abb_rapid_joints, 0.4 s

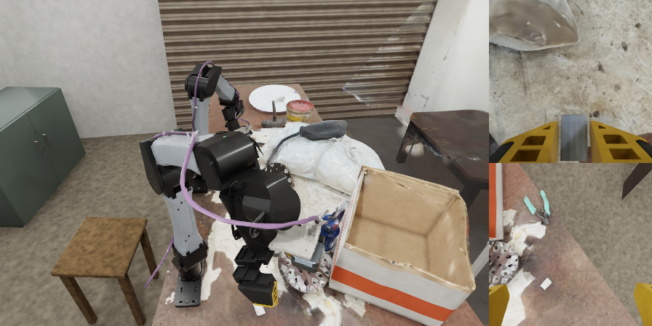R joints -51 84 108 -85 -11 -19, 215 -451 331, 43 -24 -87, -50 -87 0, 93. L joints 61 98 53 -54 25 117, 177 405 39, 30 -32 -90, -80 -60 -5, 20. Camera 130 -753 798, 4 81 -59, 100 -5 0
T_ROB_R: MoveAbsJ [-51.2,84.4,107.6,-85.4,-10.6,-18.9], vmax, fine, tool0;
T_ROB_R: g_MoveTo 92.9;
T_ROB_L: MoveAbsJ [61.0,97.8,53.1,-54.0,24.9,116.6], vmax, fine, tool0;
T_ROB_L: g_MoveTo 19.5;

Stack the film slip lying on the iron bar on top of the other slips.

T_ROB_R: g_MoveTo 93.0;
T_ROB_L: MoveAbsJ [37.3,68.6,42.5,-66.8,26.3,96.0], vmax, fine, tool0;
T_ROB_L: g_MoveTo 16.2;
